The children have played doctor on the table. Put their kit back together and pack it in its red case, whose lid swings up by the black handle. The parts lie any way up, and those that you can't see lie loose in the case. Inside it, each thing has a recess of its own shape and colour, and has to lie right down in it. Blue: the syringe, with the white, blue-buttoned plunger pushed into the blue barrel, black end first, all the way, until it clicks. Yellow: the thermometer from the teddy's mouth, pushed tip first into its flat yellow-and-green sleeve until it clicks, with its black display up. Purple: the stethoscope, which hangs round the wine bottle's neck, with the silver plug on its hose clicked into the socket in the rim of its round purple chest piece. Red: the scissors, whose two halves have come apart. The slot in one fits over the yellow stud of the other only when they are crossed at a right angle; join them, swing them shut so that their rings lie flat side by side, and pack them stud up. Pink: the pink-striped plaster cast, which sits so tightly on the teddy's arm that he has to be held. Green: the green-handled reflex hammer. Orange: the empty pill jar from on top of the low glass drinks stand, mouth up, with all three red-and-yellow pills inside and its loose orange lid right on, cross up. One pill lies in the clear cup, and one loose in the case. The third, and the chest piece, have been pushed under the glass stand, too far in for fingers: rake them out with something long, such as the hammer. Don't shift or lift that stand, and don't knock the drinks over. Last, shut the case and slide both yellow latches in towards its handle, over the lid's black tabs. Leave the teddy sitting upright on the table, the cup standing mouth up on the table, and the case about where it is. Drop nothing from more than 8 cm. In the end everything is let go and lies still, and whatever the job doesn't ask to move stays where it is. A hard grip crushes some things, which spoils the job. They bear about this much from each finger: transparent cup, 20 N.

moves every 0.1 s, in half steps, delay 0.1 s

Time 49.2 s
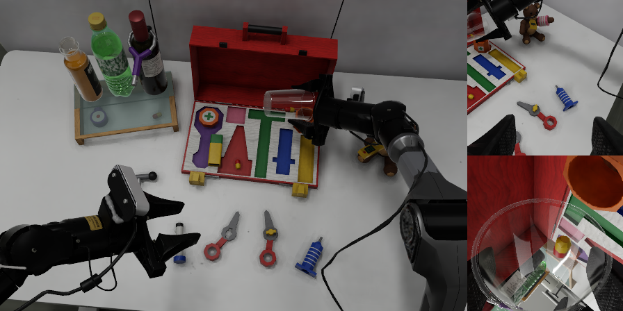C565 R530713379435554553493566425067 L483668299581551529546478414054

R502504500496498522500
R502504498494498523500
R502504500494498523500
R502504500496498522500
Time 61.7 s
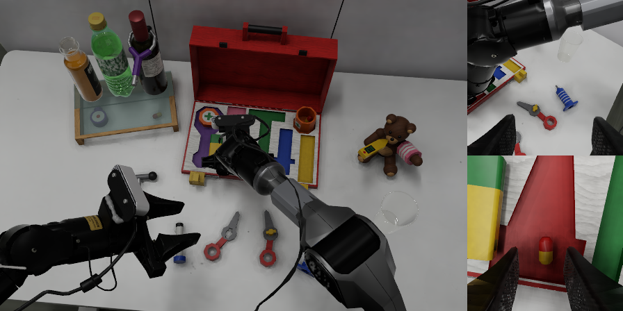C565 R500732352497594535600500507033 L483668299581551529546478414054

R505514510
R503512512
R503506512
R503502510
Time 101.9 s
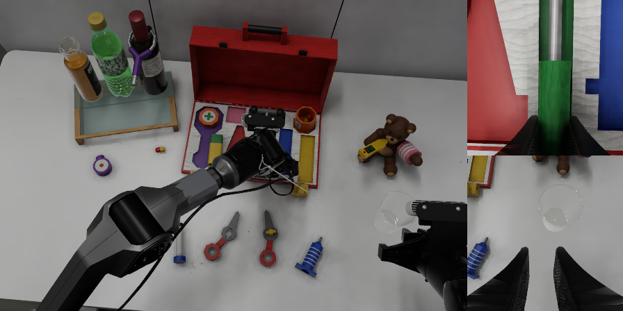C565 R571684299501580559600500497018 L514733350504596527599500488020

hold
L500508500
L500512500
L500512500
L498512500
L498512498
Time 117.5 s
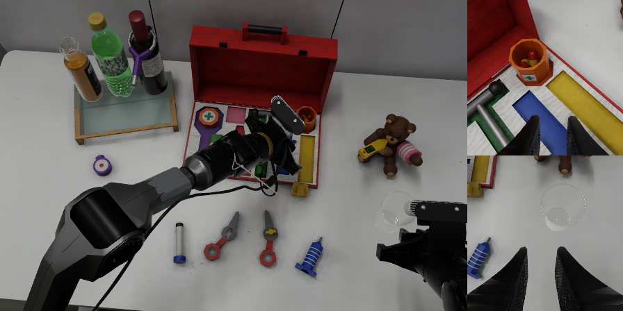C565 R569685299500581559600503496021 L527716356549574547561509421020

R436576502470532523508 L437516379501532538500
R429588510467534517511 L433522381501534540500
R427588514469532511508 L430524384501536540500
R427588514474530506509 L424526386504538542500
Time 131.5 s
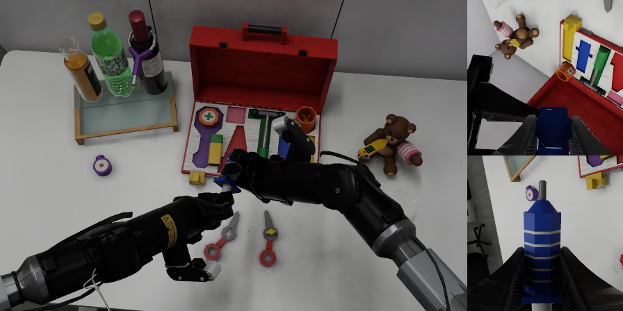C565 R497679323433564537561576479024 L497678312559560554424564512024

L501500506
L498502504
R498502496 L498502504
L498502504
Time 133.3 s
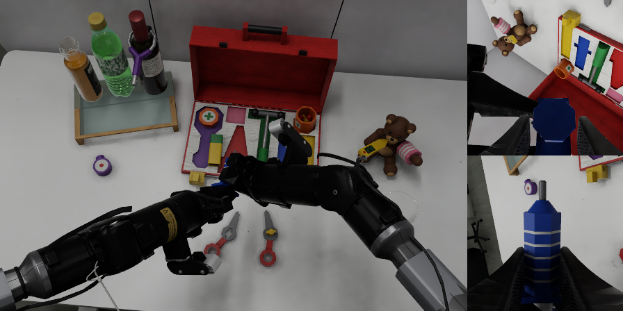C565 R496679321432565535562576480024 L496678314559560555424564512034

R507498513502506502490 L503498494
R507498511 L502498496
R507498509 L502498496
R505500506 L493494491
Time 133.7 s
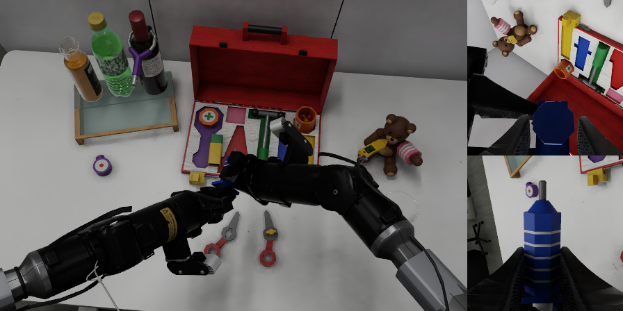C565 R496679322432564536561576480024 L496678314559560554424564512034

L486490483498500500500
L476482474
L465478469
R505520516499496488490 L470488477
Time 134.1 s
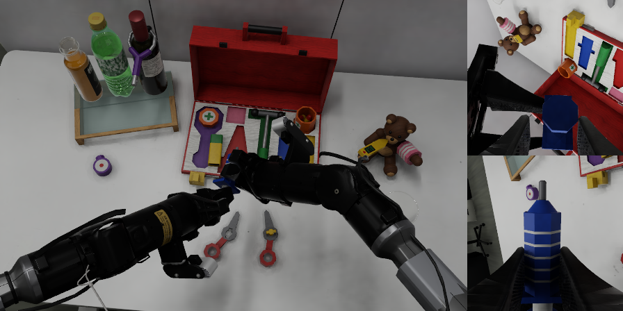C565 R497679323432564537561577479024 L495675311560559554425565512034

R509538533500492478490 L481500486
R517564559499488462490 L489508493
R526584574498484452490 L492510495
R539596579497486448490 L492508495
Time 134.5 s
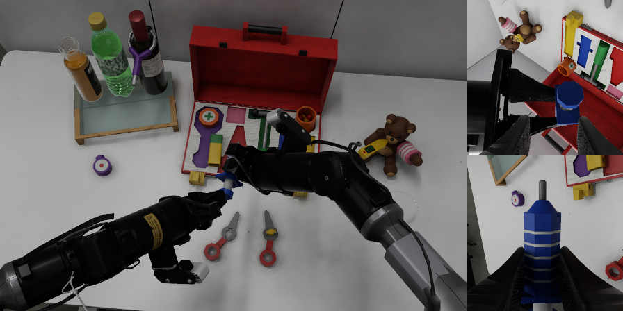C565 R498685329439571534570569481024 L493673310560559554425565512034

R549598580497486446490 L494508495
R557596577496490448490 L494506497
R563592575496490448490 L496504498
R571590572496494448490
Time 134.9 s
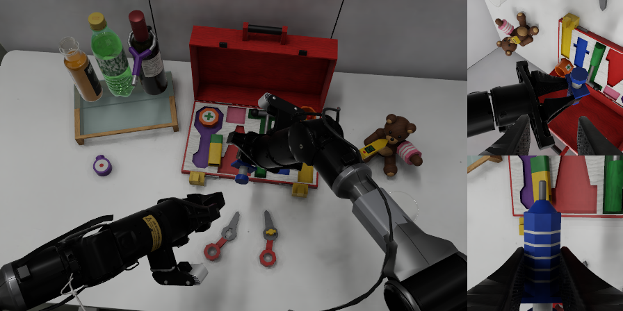C565 R505701342459586530587546486024 L492674309559560554424564511034

R576588570495494446490
R582584569495496446490
R588582567496498448490
R579578555496500454490
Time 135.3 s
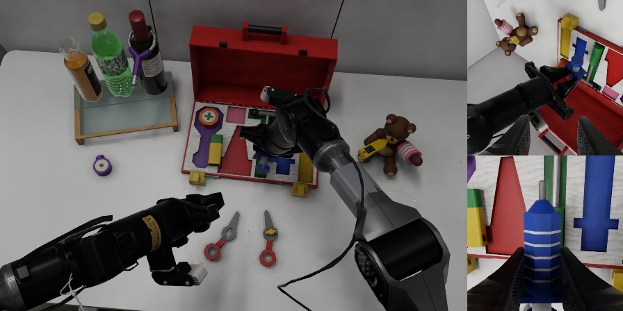C565 R516716354483595527597520489024 L492674309559560554424564511034

R570574544497500462490
R544558524498500476490
R523542512499500486490
R511524507501500494490
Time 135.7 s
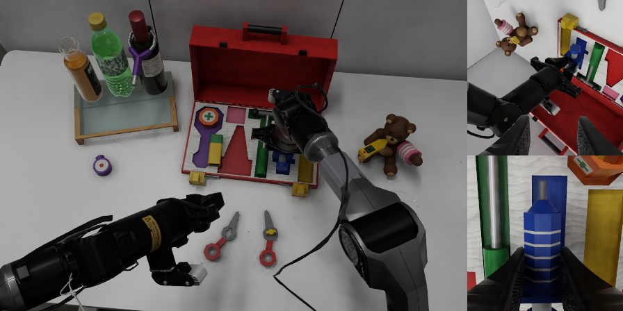C565 R526728360500597524599503489024 L492674309559560554424564511034

R505516506
R504512504
R504510502
R506508499
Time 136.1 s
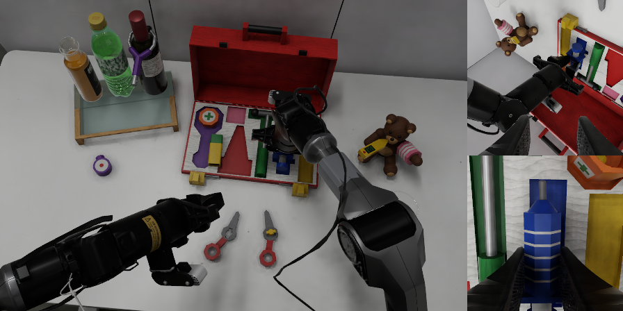C565 R526729361500597525599503489024 L492674309559560554424564511034

R506508499
R506506499
R506506499
R504506500
R502504498
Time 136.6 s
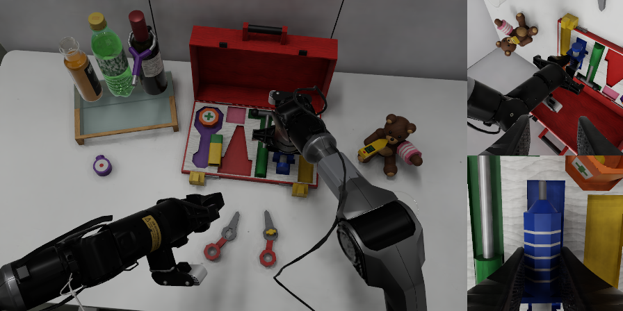C565 R526730361501597526599502489024 L492674309559560554424564511034

hold
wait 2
R500506498
R500510498
R500512500
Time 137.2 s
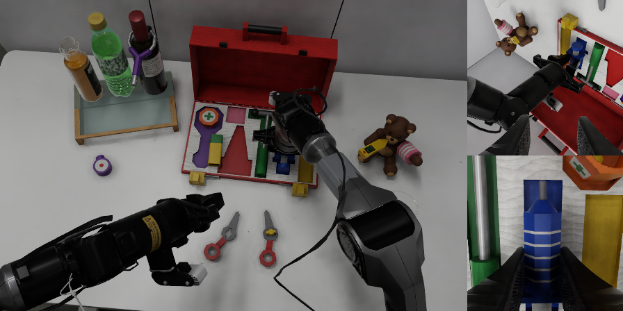C565 R527731361502597525599501489024 L492674309559560554424564511034

R500512502498500500490
R498512502
R498512504
R496504504
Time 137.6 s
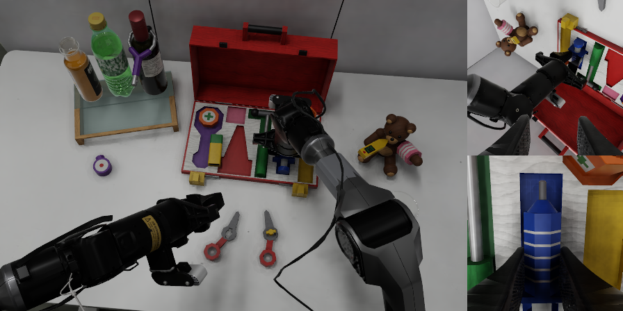C565 R527733360503597524599500489024 L492674309559560554424564511034

R497498506
R496496504
R496496504
R496496504502500502515
R496496504500500502515
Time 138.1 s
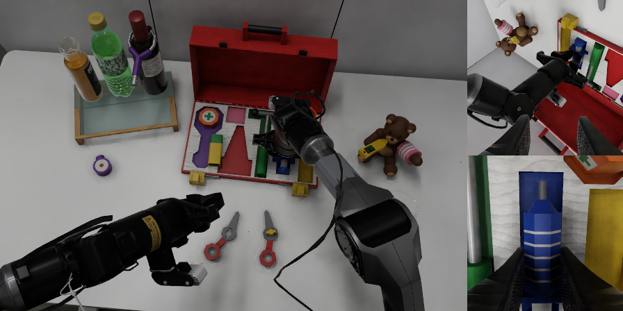C565 R527734360503597523599500489024 L492674309559560554424564511034

R496496504500500502513
R498498504
hold
hold
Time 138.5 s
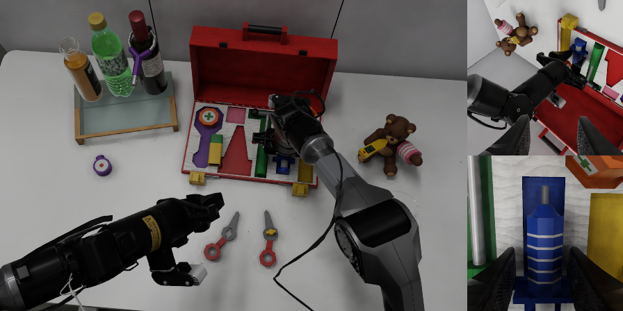C565 R527733361502597524599500488037 L492674309559560554424564511034

hold
hold
hold
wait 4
R500492500
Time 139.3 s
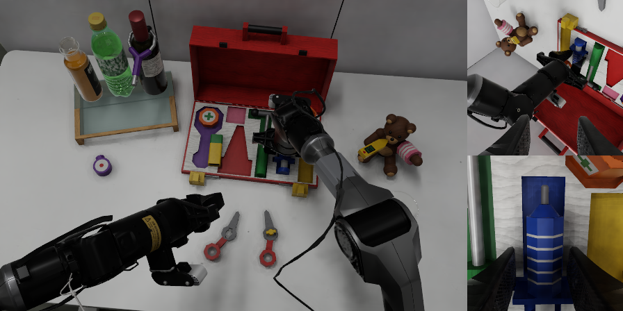C565 R527734361502597524599501488037 L492674309559560554424564511034

R500484500
R500476500
R500472500
R498458500
R498442500
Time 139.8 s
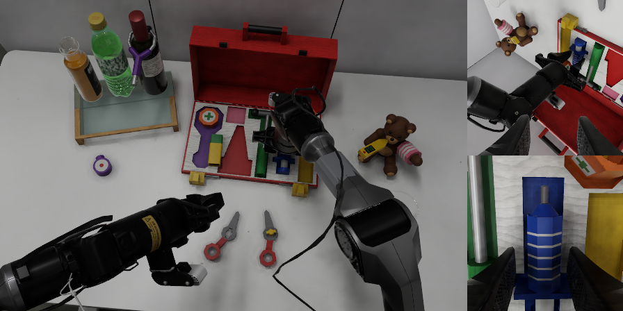C565 R527732361503597523599500488037 L492674309559560554424564511034

R511436487 L527498506491494489500
R526436472504498502500 L551496512480490478500
R544436448504496502500 L584502519462480461500
R556434431506496501500 L606506523453476450500
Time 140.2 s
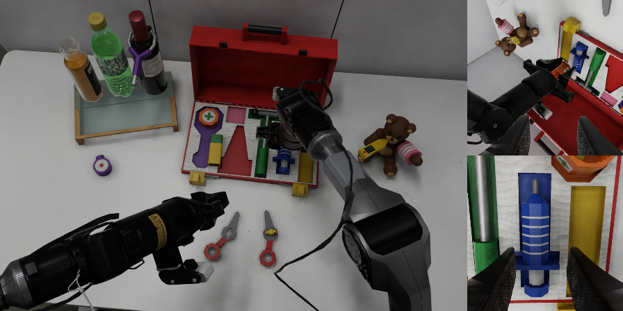C565 R529723358503597523599500489037 L495675310560561552427568504034

R562432424508496501500 L611516525447470444500
R564430422508496503500 L607522525443468443500
R564432422510496503500 L599526528443468445500
R563436420512496503500 L593528528443466445500
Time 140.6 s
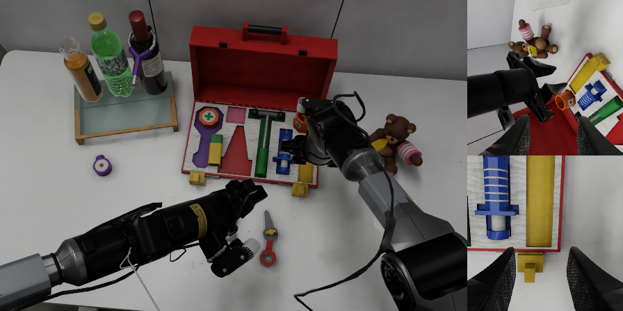C565 R540712345502597525600501490037 L512680313567559545449581472034

R561436420514496503500 L587532533443464447500
R561436420516494503500 L583534535441464447500
R561434420520494502500 L582534543443462447505
R562432422524496502500 L580534547443462445505
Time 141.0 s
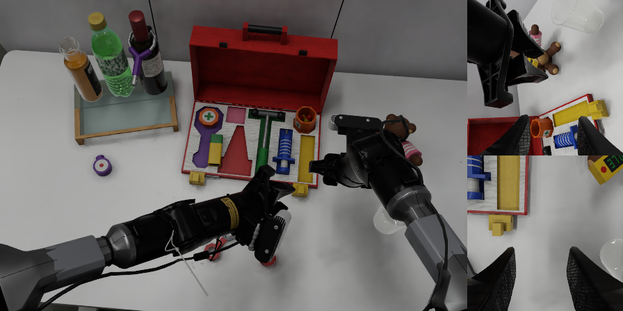C565 R551701331500595531600503493037 L525689317573555541478576438035

R562432422526496500500 L581534555445460445500
R562432424528496500500 L581534559445460443500
R559440419530496497500 L584534569447460442500
R557448413532496497500 L587534575449460440500
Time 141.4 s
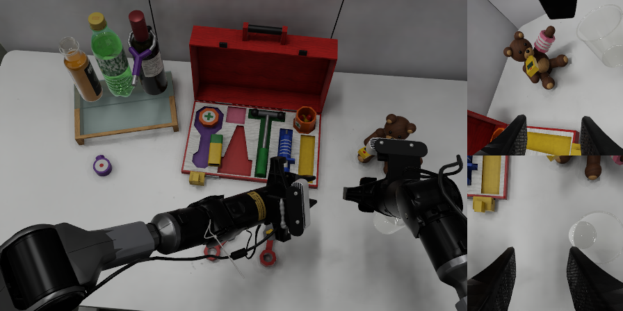C565 R562689318499590544600503495037 L537698325577548542513554417038

R545468416528496496500 L587536581451462440500
R535486423524496494500 L588538585453464440500
R523500442516498495500 L577532578461468445500
R514506457512498497500 L566526569468474451500
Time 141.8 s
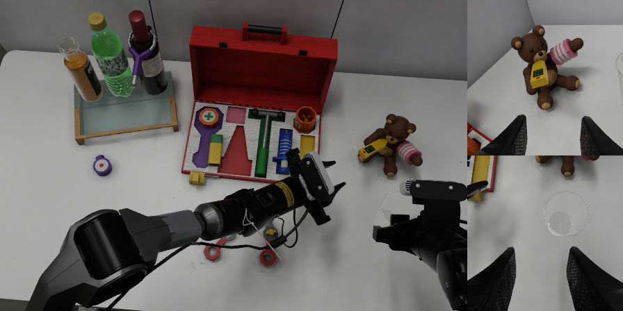C565 R569684304501583556600502497037 L551707337579538548543521412038

R508504479508498499500 L549514552479480462500
R503502492506498499500 L538506541485486469500
L522496526492492481500
L513490515497496486500
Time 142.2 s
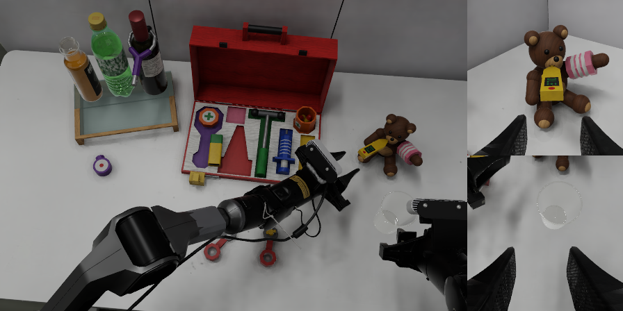C565 R571685299501582558600501497037 L558713344579531552555501416038

L507486509501498490500
L505486510501498492500
L503486508503498494500
L503486508503498494500
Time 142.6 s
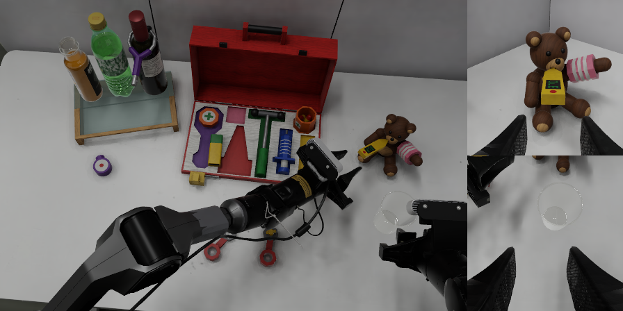C565 R571685300501581559600501497037 L559713345580530553556498417038

L503488506
L502492504
L500496502
hold
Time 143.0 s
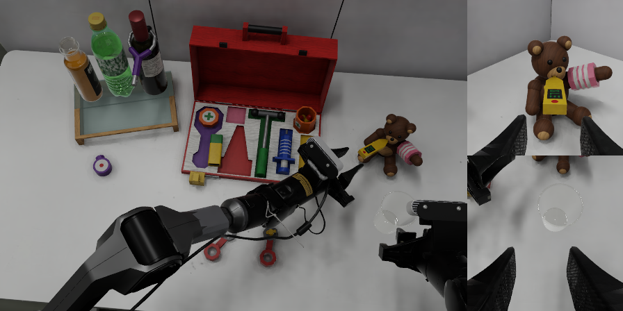C565 R571685300501581559600501497037 L559711346580527554556498417038

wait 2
L515504509498500502500
L529506516496500504500
L529510516497502506500
L525514514497502506500
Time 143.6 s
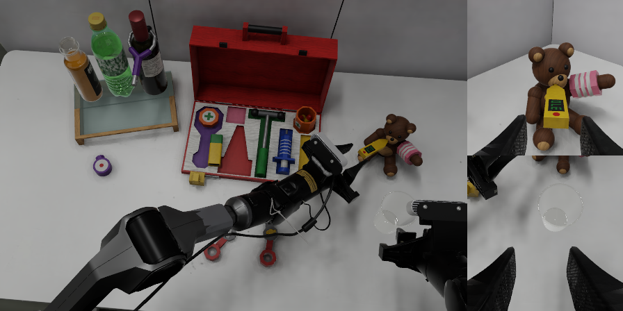C565 R571685300501581559600501497037 L562711348580526554557497418038

L521516510497502506500
L519516510497502506500
L512514505499502506500
L510512503
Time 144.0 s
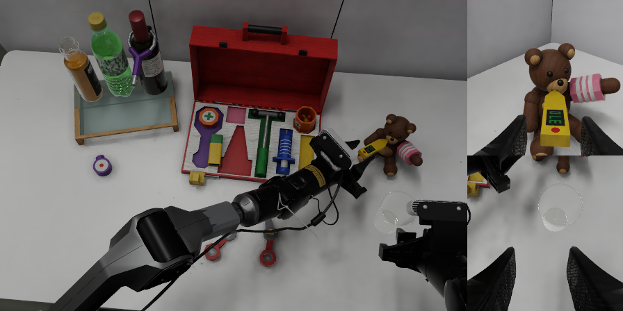C565 R571685300501581559600501497037 L566712350580527554556497417038

L510510505
L512510505
L512510505
L510510505
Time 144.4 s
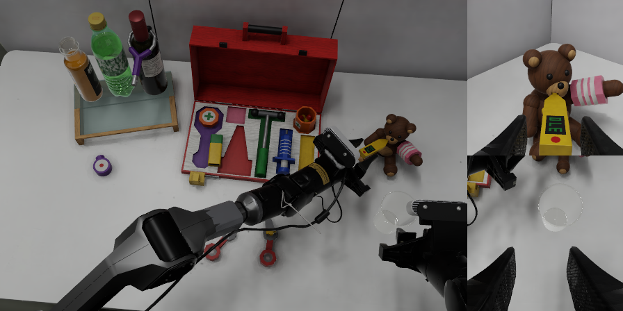C565 R571685300501581559600501497037 L568713352580527554556498417038

L508510501
L504510500
L502508498
L500506498
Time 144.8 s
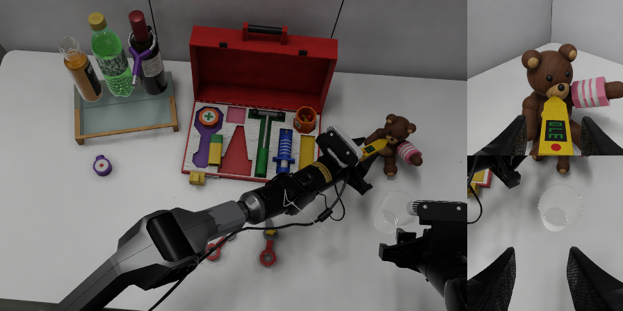C565 R571685300501581559600501497037 L569713353580528554556498417038

L500506496
L500506498
L500504498498500502462
L500502498498500502462
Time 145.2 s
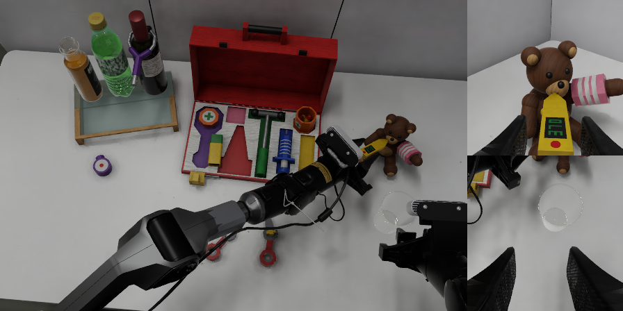C565 R571685300501581559600501497037 L569714352580529553556498417031

L500500498500500500476
L500500498500500500481
L500500498498500500481
L500500498500500500481
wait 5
L500498498
hold
L498498498
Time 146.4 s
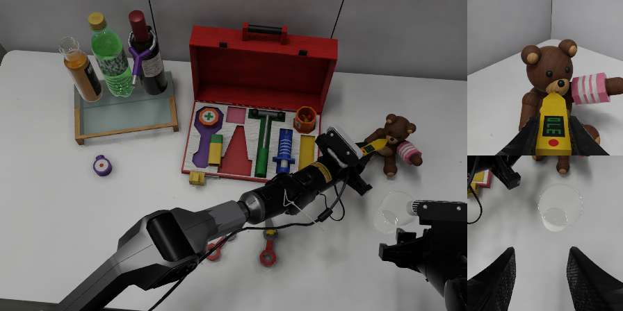C565 R571685300501581559600501497037 L569714352579529553556498417020

hold
L498498498
hold
hold
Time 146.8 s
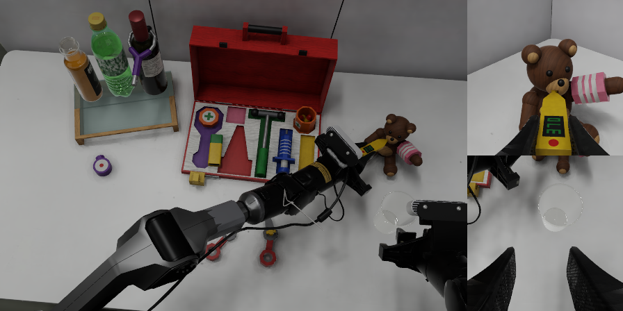C565 R571685300501581559600501497037 L568714352579530553556497417019

L500500498
L498500496
L496498496
L494498495
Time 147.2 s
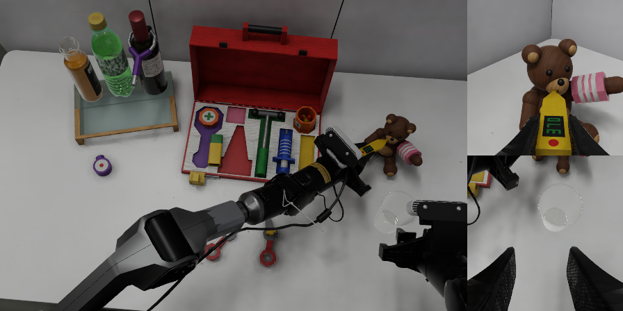C565 R571685300501581559600501497037 L568714352579530553557498418019

L494498495
L494498495
L489498491
L483498487
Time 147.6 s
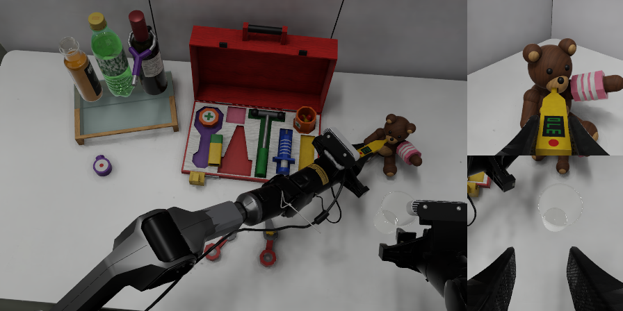C565 R571685300501581559600501497037 L567713351579530554557498418019

L479498484
L478496482
L478498482
L478496482
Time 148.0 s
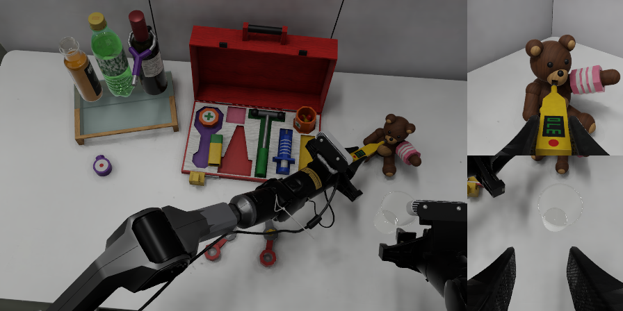C565 R571685300501581559600501497037 L563714349579531553557498418020

L481484484
L483476483503502494490
L461462485502500498490
L439450487498498502490
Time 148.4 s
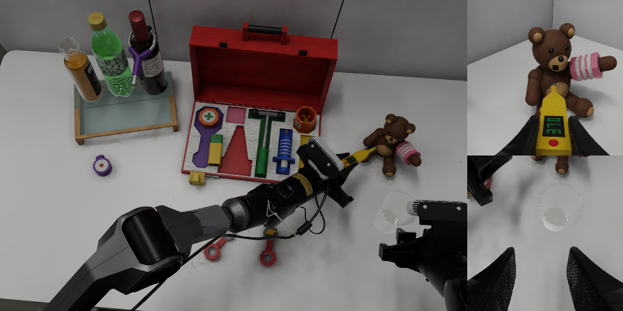C565 R571685300501581559600501497037 L558714346579532553557498418020

L413436491499496508490
L397428495499494510490
R481490518498502502500 L383434494497492512490
R465478535494502505500 L379444488495492514490
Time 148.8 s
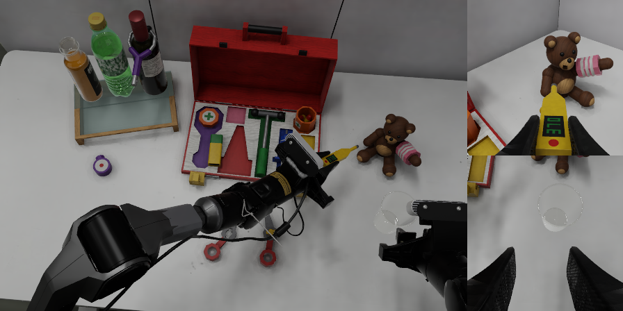C565 R571684300501581559600501498037 L545704342576536554558498419020

R434496550488502503505 L376454483493492515490
R412528554480502502505 L376460479493492515490
R399550557480504498505 L373466475493492515490
R397554561482504496500 L373470473493492517490
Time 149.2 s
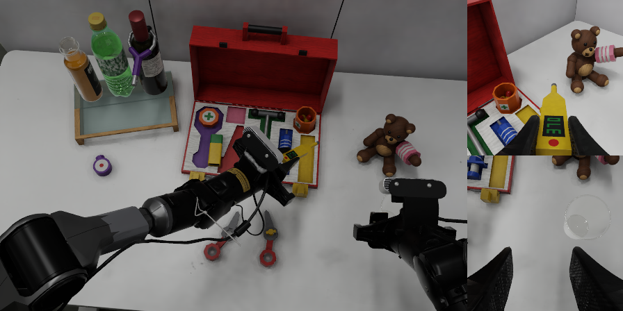C565 R559685307498584554600503498042 L524695339571543556562500422020

R396546571488504495500 L373476471493492517490
R394536579494502495500 L371480469491492517490
R393530584 L371486467489490517490
R393528586500502496500 L372488465490490519490
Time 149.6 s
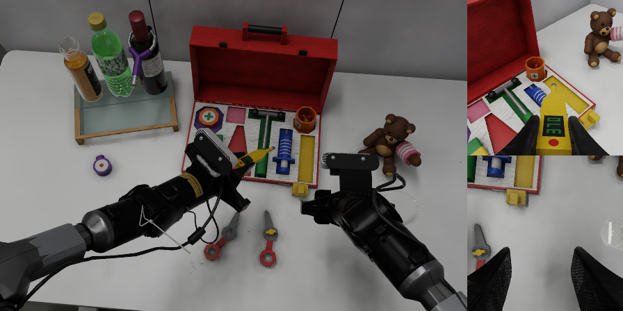C565 R542694318502589546600499497044 L503689334564551557566502425020

R393530584 L371486469488486519490
R393532584 L369484473488484519490
R396540577502502498500 L367482475488482521490
R398544573 L367482475488482525490
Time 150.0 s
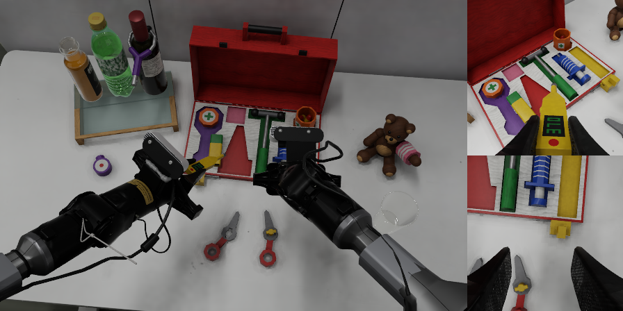C565 R523700332502589546600499497044 L481685329555559559571504430020

R400552569504504496500 L367482471486480525490
R399556567504504496500 L367482467484478527490
R401562563504504498500 L370496455480476528490
R403566559504504498500 L373506445478476528490
